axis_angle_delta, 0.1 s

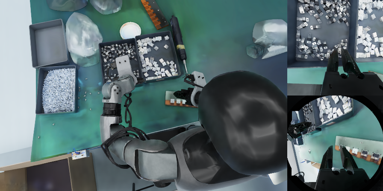R 204 -8 66, 43 47 -77, -14 -81 -57, 17. L 324 158 39, 50 -16 -85, 0 -98 18, 9. Camera 38 160 756, 26 -5 -96, -19 -98 0

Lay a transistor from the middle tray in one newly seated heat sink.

right position: 2.1 0.9 2.6; rotation: 0.93 -0.23 0.27 17.5; gripper: 1.6
left position: -1.8 -2.1 5.5; rotation: -0.89 -0.43 0.14 24.9; gripper: 0.0
